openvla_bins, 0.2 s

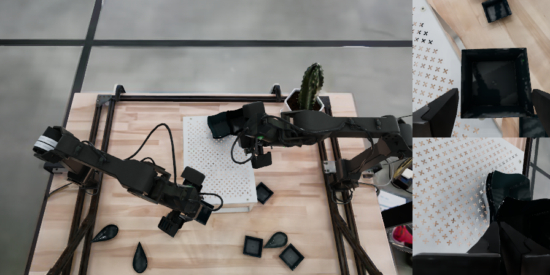R 110 -8 873, -52 -2 85, -17 -98 -13, 1. L -33 208 832, 49 44 75, -46 86 -21, 60. Camera 1040, 0 -43 -90

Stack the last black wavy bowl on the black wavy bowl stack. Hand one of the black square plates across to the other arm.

119 124 128 124 129 126 0 131 122 129 126 126 123 157
